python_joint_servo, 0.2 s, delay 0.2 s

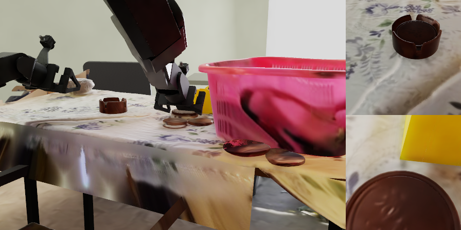R joints -52 -8 55 -18 -47 -14 15, 679 -23 21, 75 12 -65, 16 -99 1, 98. L joints -5 -4 1 105 4 1 -33, 438 227 107, 92 1 -40, 1 -100 -1, 99. Camera -320 -555 250, 85 49 -21, 50 -87 0
right.servo_j([-0.916, -0.142, 0.955, -0.308, -0.826, -0.243, 0.261])
right.gripper.move(0.098)
left.servo_j([-0.085, -0.076, 0.016, 1.825, 0.067, 0.014, -0.575])
left.gripper.move(0.099)

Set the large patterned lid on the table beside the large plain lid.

right.servo_j([-0.914, -0.140, 0.958, -0.307, -0.823, -0.239, 0.254])
right.gripper.move(0.042)
